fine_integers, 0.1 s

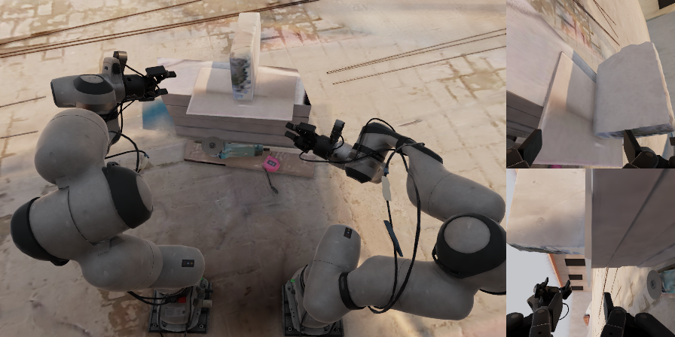R 490 -140 315, 51 86 -2, -1 -2 -100, 50. L 595 269 430, 57 -69 -44, 1 -53 85, 89. Camera -140 -28 1172, 48 1 -88, 2 -100 0
48961,-14015,31457,-15473,4237,-4203,4972,59516,26940,43020,20516,3720,6327,8915

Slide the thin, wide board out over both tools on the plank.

51245,-13200,31225,-15352,3950,-3965,5023,55082,25465,37501,17449,3939,5406,8890
